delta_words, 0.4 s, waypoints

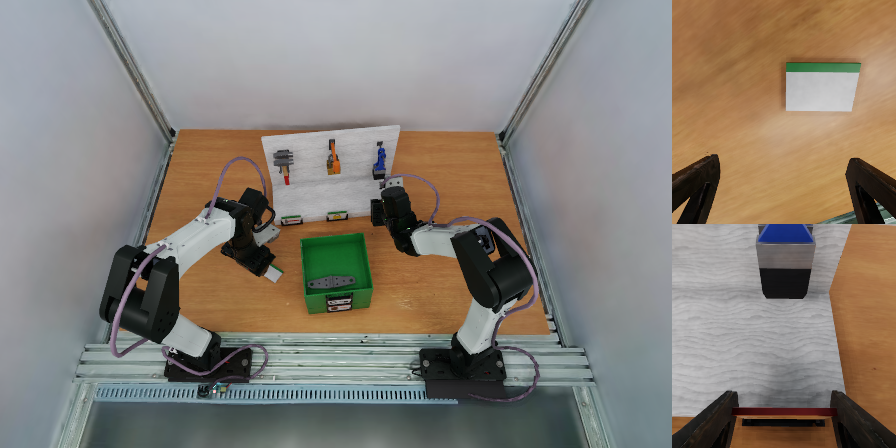R 144 874 584, -10 56 82, 99 0 12, 55. L -212 879 391, -1 100 0, 84 0 -54, 76. Camera 951, 1 86 50, 100 -1 0

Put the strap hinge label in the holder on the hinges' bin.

R right 12 up 104 near 101 tipleft 1 close 40 L open 1
